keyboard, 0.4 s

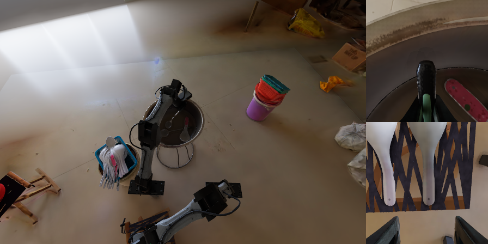R -135 912 -88, -13 99 -7, -29 3 96, 51. L -2 812 620, 36 89 29, 66 -3 -75, 11. Camera 1352, 0 85 52, 100 0 0

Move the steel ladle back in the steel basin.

R> r3 L> a4 f12 w4 k1 q4 j1 x11
